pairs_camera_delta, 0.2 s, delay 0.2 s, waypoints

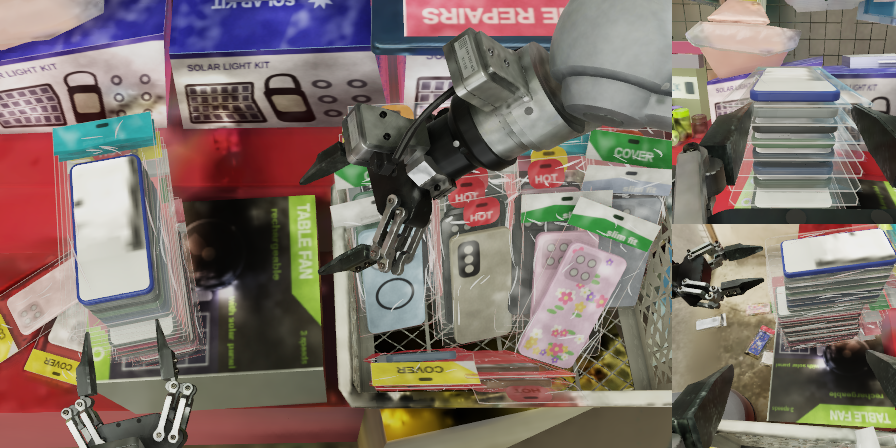R -21 2 626, -72 40 57, -20 -90 39, 88. L -207 108 671, -20 -93 30, 98 -18 9, 66. Camera 1123, 0 -40 -92

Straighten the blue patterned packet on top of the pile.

R: position x=+1 y=+0 z=+0 rotation rx=+0.1 ry=+0.0 rz=-0.5 | L: position x=+8 y=+42 z=-25 rotation rx=-0.7 ry=+0.1 rz=-0.1 grip=+22
